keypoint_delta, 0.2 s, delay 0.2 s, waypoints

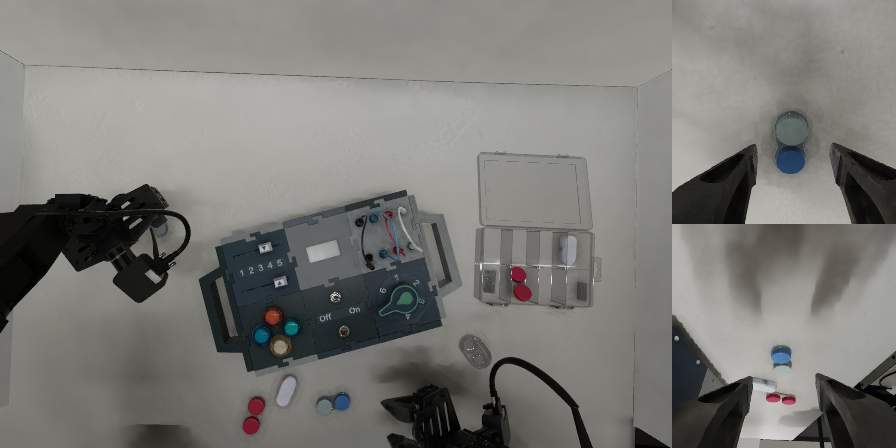R 95 544 -288, -51 85 -8, 15 0 -99, 48. L -304 582 11, -1 100 0, -81 -1 -59, 49. Camera 631, 2 100 3, 100 -2 0

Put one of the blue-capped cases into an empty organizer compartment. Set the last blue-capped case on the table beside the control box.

R455521493502501491506501501 L501500500495500499504500502
